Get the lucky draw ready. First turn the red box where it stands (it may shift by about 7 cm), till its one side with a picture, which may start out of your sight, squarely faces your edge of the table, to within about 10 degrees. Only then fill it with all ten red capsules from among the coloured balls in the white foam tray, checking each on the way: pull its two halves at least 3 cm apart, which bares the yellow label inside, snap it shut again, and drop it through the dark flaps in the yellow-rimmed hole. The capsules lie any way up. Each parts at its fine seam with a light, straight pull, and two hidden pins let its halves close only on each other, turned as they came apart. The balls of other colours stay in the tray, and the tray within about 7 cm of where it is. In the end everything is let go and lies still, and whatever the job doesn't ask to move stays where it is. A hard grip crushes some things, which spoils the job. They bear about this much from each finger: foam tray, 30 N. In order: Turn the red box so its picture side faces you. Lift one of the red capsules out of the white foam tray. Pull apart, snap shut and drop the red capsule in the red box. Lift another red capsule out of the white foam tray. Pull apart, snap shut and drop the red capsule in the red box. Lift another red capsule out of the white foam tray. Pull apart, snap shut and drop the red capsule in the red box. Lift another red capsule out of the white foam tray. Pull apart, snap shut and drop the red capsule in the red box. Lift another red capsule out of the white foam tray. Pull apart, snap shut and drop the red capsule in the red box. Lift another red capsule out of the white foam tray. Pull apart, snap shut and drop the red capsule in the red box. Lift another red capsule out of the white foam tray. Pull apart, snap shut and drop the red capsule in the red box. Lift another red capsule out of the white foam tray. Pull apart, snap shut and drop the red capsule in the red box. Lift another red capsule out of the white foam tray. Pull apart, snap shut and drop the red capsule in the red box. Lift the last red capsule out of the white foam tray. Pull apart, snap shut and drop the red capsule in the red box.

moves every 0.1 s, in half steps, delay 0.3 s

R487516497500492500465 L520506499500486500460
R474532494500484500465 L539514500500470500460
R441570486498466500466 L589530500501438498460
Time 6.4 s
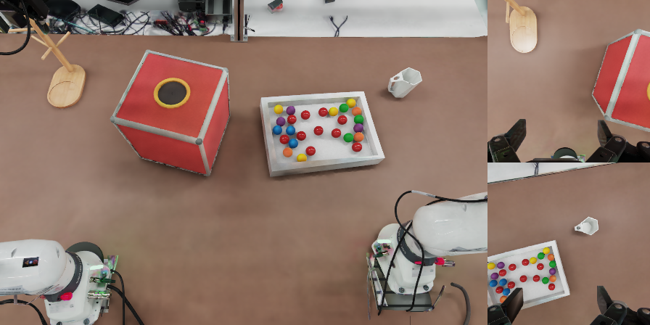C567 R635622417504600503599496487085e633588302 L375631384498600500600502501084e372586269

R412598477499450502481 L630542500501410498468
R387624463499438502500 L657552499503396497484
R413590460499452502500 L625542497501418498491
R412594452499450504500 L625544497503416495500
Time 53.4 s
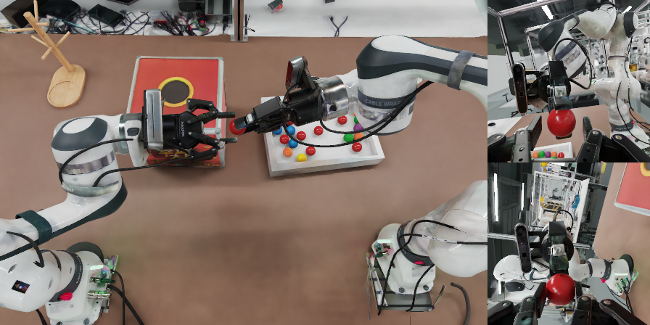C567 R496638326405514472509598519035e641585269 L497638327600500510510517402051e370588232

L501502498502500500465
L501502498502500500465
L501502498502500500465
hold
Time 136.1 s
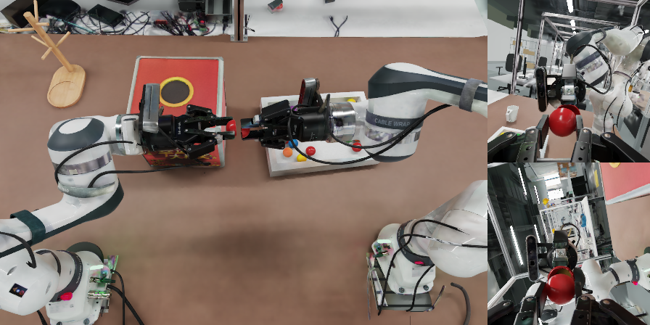C567 R499639326400502490504598480034e646587262 L495639327599502511511480403034e367588233

R492492510505500505490 L507492502505502495490
R492496508 L505494505
R493496506 L502496508
R497498503 L500496508
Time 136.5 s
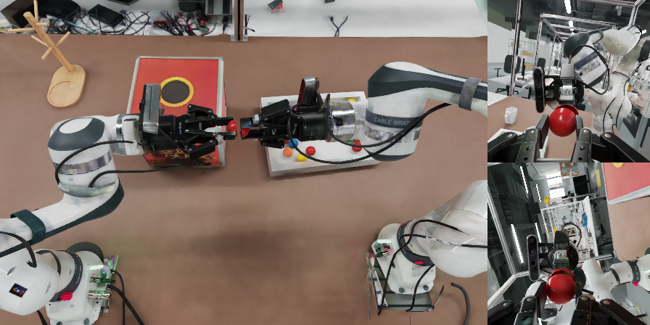C567 R499638326401501490503598482034e646587263 L496638326599501510510482402034e367588234

L499494504
R499496496 L499494502
R499498496 L500496500
R499498496
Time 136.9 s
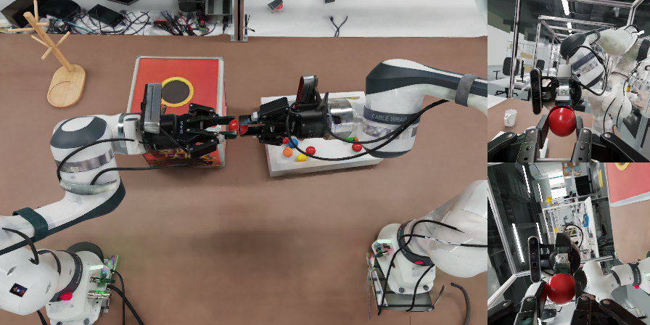C567 R498638327400500490502599483034e645587264 L497638327600500510510483402034e368588235

hold
hold
hold
hold
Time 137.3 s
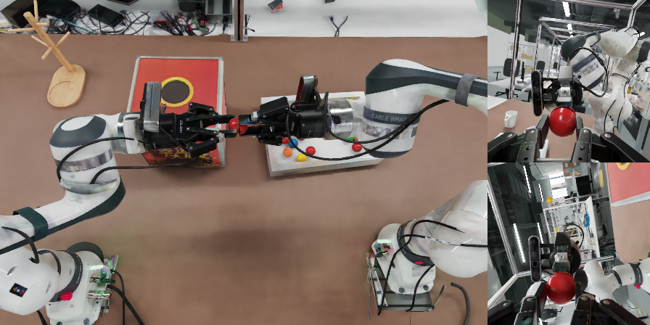C567 R498638327400499490501599483034e645587264 L496638327599499510510482402034e368588235

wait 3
R492498494 L507498496
R487498489500498500490 L515496492
R482496488 L518496491500502500490
R480496485500496500490 L524496490
R480498485 L522498490
R482500488 L521498493
R483500490 L519500495
R483500490 L519500495
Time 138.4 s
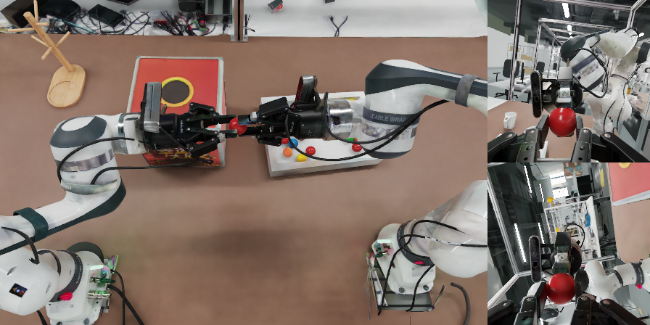C567 R497637327400499490501599483034e645587264 L497637327600499510509483402034e367588235

R483500490 L519500495
R483500490 L519500495
R483500490 L519500495
R483500490 L519500495
R483500490 L519500495
R483500490 L519500495
R483500490 L519500495
R483500490 L519500495
R483500490 L519500495
R483500490500496500516 L519500495
R483500490500496500516 L519500495
R483500490500496500516 L519500495
R483502490500496500512 L519500495
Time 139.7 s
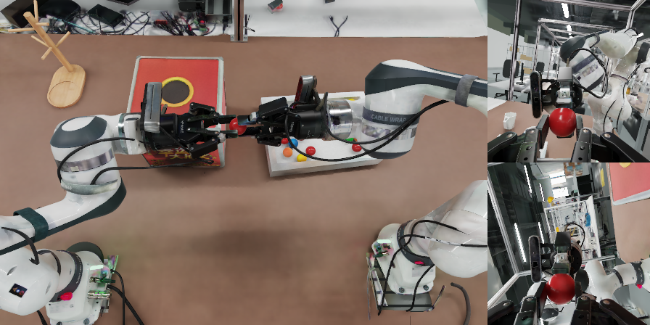C567 R497637326401499490501599483034e645587264 L497637327600499510509483402034e368588235

R492508502 L512504497
R502508516 L500508502
R507504519 L495508503
R510500516 L492504502
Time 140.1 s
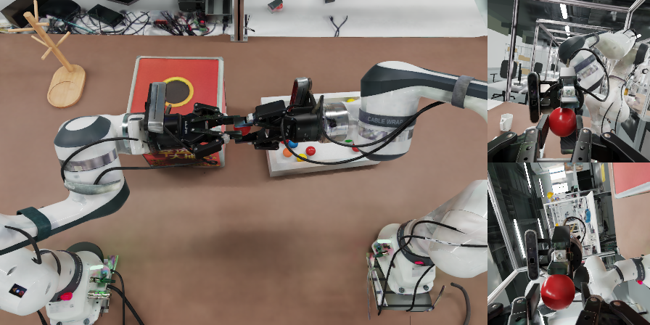C567 R495636323401499487501599483050e644586265 L500636326600498508508482402034e368587236

R510496514 L492502500
R509494510 L493500498
R507496504 L493500498
R518496499 L486498495
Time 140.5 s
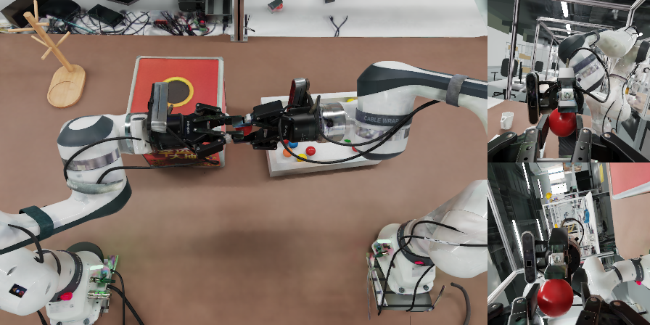C567 R494638324401499488501598483050e643586266 L500637326600499509509482402034e369587237

R532496498 L478498495
R562506507503496497500 L456502505500502508490
R592518514508492492500 L434506515502502514490
R615546531518482483500 L412512543500504533490
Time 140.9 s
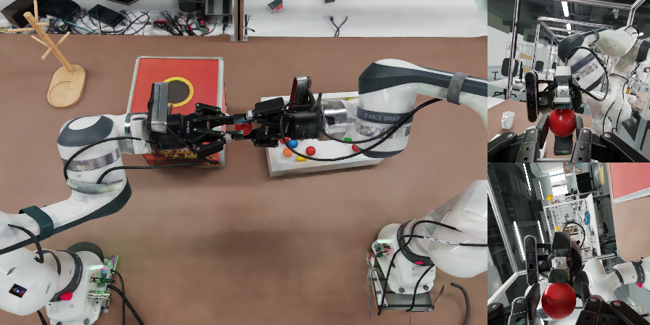C567 R495637326401499489501598483050e643586266 L500637326600499509509482402034e369587237

R627566544525474475500 L399518567500504549490
R624588559530468465500 L395520591499504562490
R617604569535464460500 L399518606501502568490
R602616577538460455500 L405524615499502570490
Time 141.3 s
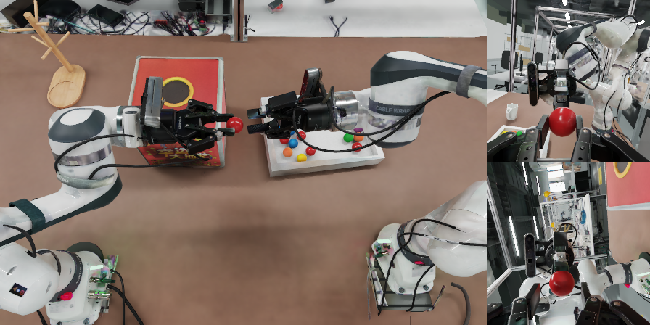C567 R505641332401504484505599491050e644586266 L494640330599510507509485402034e368587236

R589622589540458455500 L409532620498502573490
R581626599542456454500 L413548627495504571490
R580630603544454454500 L414562633493506568490
R582630605544452454500 L411576638492506566490
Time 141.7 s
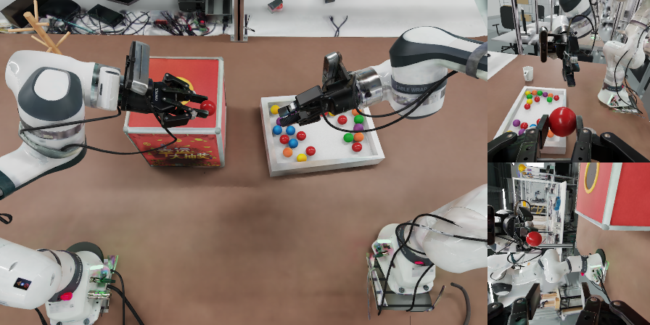C567 R524655343408527472524596514050e642586269 L478643344590544507512492401034e370587236

R586626604544452454500 L410584641492506564490
R590622603542454454500 L410586634491504562490
R592618602542454454500 L413584627490504558490
R595618606544454456500 L428584599490502548490
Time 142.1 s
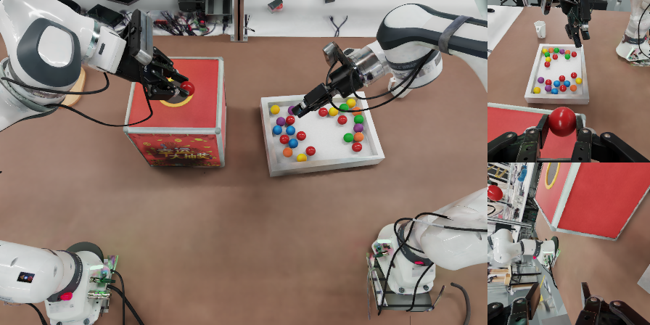C567 R538673358424555464539582543050e634585283 L464650363569572508512499401034e375585248

R594616610546456455500 L443586574489500540490
R594616610548456455500 L461586541489500530490
R594616610548456455500 L471586518491498523490
R594614610548454455500 L477570508492498518490
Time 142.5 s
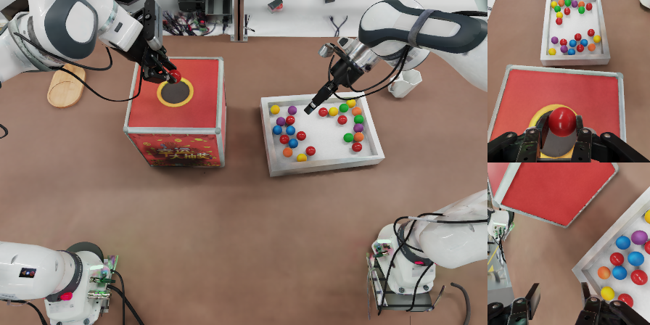C567 R553691373448577465542560568050e627586295 L453662381547588507510503401034e378586266

R592612609546454455500 L478556503496496516490
R587610606545456458500 L476540502497496513490
R581610601543458460500 L475526500497494511490
R564606581533466469500 L473520501496494509490
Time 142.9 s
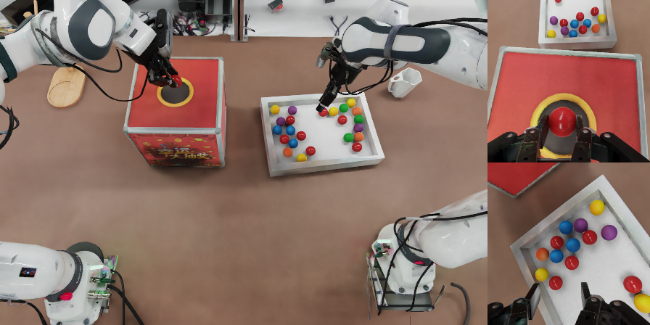C567 R568709389474594478536531588050e622589304 L452673384539592504508501400034e379587274

R548604558525474477500 L473518501496494509490
R527582532515482486500 L473518501496494509490
R514560515510488491500 L473518501496494509490
R504530507507492494500 L477514500496496507490
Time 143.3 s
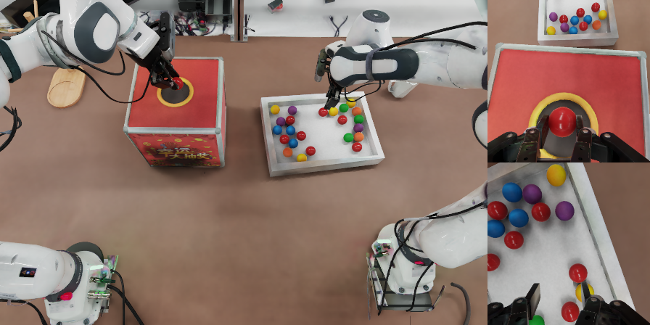C567 R580726403495600494522507597050e618593313 L452675384538593504508501400034e380587275

R501506504505494497500 L485510498
R499494502505494497500 L491506498
R499490502505494497500 L497502495
R499490502505494497500 L501500496
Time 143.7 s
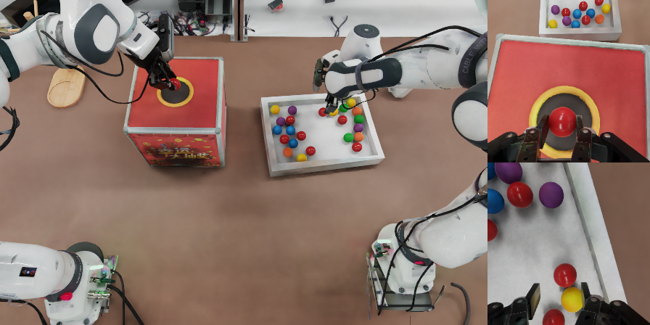C567 R583736406499600497519503598050e615597319 L449676385535594504510501401034e380587275

R499490502506494499500 L501498496
R498492500506496499500
R497492497
R498494492 L500496502
